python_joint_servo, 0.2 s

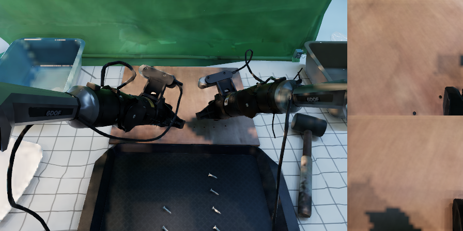R joints 25 124 -76 -2 6 3, 486 -79 20, 58 25 -77, 40 -92 1, 0. L joints -31 109 -62 1 1 -1, 423 48 77, 61 -36 -70, -51 -86 -1, 6. Camera 0 47 531, 67 -3 -74, -1 -100 3
right.servo_j([0.429, 2.162, -1.331, -0.042, 0.107, 0.053])
right.gripper.move(0.000)
left.servo_j([-0.542, 1.909, -1.087, 0.024, 0.023, -0.020])
left.gripper.move(0.006)

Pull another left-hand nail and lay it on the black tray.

right.servo_j([0.429, 2.147, -1.394, -0.006, 0.247, 0.011])
left.servo_j([-0.543, 1.832, -0.969, 0.027, -0.016, -0.021])
left.gripper.move(0.000)
